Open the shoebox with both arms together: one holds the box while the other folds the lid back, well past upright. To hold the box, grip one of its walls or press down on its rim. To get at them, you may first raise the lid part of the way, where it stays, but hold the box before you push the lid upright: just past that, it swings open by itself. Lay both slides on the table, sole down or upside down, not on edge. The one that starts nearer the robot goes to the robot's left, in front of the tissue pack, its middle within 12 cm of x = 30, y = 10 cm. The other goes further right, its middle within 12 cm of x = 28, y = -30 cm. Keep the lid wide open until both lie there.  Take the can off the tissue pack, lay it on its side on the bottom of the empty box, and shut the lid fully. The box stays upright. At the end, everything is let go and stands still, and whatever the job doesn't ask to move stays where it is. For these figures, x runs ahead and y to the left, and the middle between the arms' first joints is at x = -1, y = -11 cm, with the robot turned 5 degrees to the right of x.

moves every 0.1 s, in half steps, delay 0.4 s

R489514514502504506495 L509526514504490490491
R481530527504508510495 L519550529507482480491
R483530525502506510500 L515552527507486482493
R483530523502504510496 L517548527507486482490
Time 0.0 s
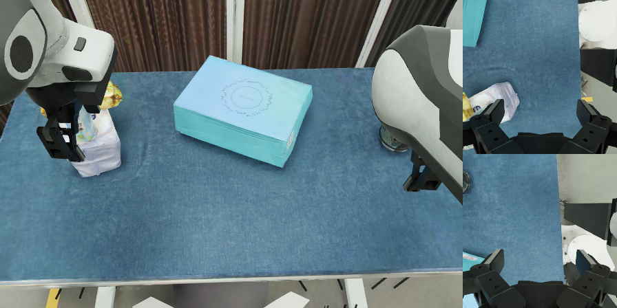C558 R570636326502600497494497400085e560549211 L444632336502600501493501400085e436550217

R479526527503506512500 L525542531509482478490
R483526523504506510500 L517546525507486482490
R483530525502506510495 L517550527507486484489
R479528527503508512495 L523546533509480478491
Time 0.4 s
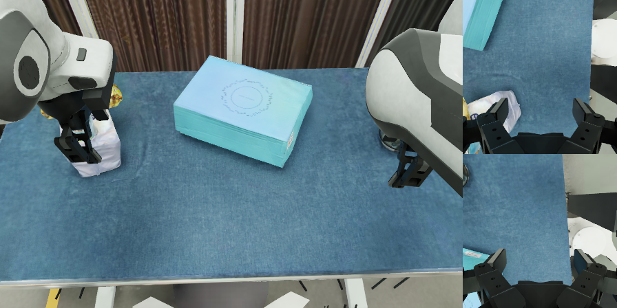C558 R567641330496600498490498401079e561547215 L446641340512599506504505400076e435548221

R481524523504506510500 L517544527507484482494
R483528525504506508495 L515550527507486484491
R479528527504508510495 L522544535509482478490
R481528523502506510500 L519544527509486482493
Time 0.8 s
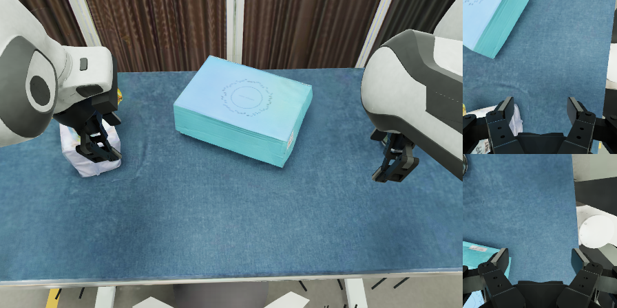C558 R563646335488599501485499401072e562545221 L450649346525596514518509402060e434546227

R483530525502504510500 L517552525507486484491
R481526529503506512500 L523544533509482478491
R483524525504506510500 L515544529509486482493
R481530525504506510491 L515548529509486484490
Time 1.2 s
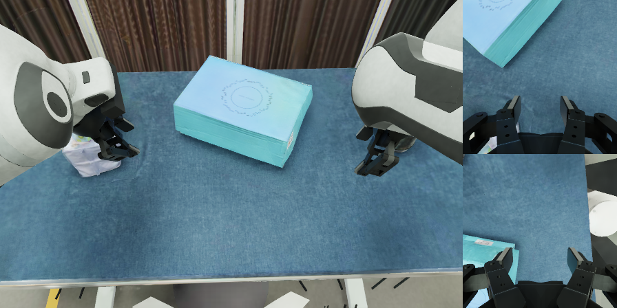C558 R559652340481598504480500402065e564544228 L454660351535591522531511406047e431544237

R479528529503508512491 L522542537509480478490
R483526523502504510493 L515544531509484482490
R485528525502504508495 L517554533509484484489e556506587
R479526529505508512495 L520550539511480478491
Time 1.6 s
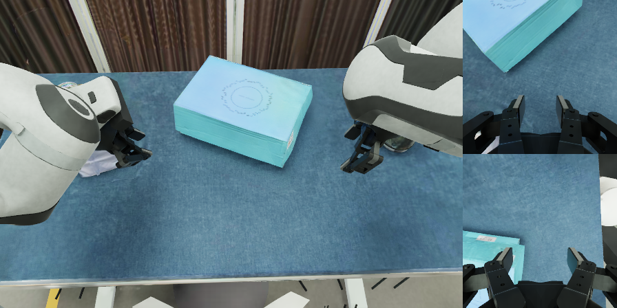C558 R555658345475597507476501403064e565542236 L457669356543585531543511410038e430542252

R481524523504506510500 L513544531509484484494
R483530523502504510495 L515544527507486484491
R483522527504506510495 L515534531509484482490
R485524527504506510500 L511544527509486484493
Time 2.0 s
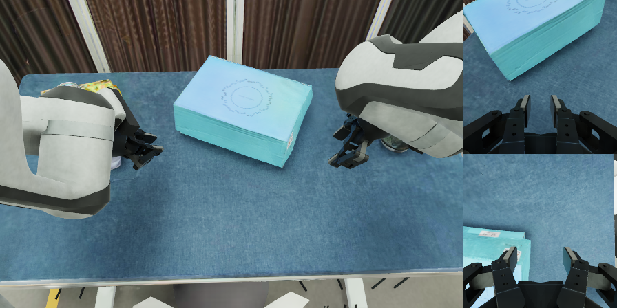C558 R551663350468594510471500404053e565542244 L461678362550576542556508418022e436543267

R491518514 L507530514504492492500
R491508512502502504500 L507516516504494492491
R491508512504502506500 L505514514504492492491
R491516512502502506500 L507524512504492492493
